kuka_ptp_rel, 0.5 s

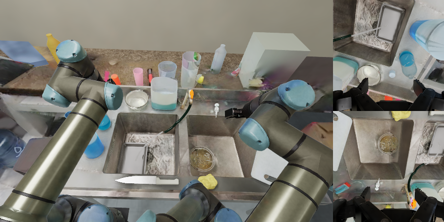R joints 45 -126 112 -94 -70 -41, 373 -307 402, 45 3 -89, -1 100 3, 88. L joints 77 -105 101 -106 -84 -28, 491 305 389, 35 3 -94, -28 96 -7, 88. Camera -57 2 951, 63 0 -77, 3 -100 3

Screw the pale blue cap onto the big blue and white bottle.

L: PTP_REL {A1 6.02, A2 27.37, A3 -14.92, A4 -2.97, A5 -2.71, A6 -15.37}
